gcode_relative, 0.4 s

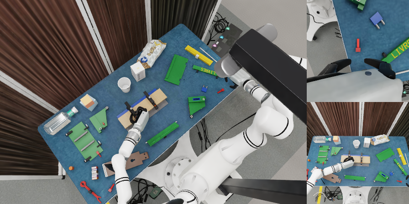R 248 -443 99, 4 18 -98, 98 -20 1, 27, tips -10 75 129, -8 125 135, -15 88 81, -33 87 76, -52 92 73. L 459 84 91, 86 7 -50, -2 -99 -16, 15, tips -7 79 136, -5 119 142, 6 89 89, 23 90 84, 42 97 82. Camera 139 207 1201, 26 -21 -94, -64 -77 0

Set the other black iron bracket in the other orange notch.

T1 G91 G1 X0.0 Y0.0 Z0.0 A0.0 B0.0 C0.0 S33.0
T2 G91 G1 X-0.4 Y-0.9 Z-8.4 A0.0 B0.0 C0.0 S0.0
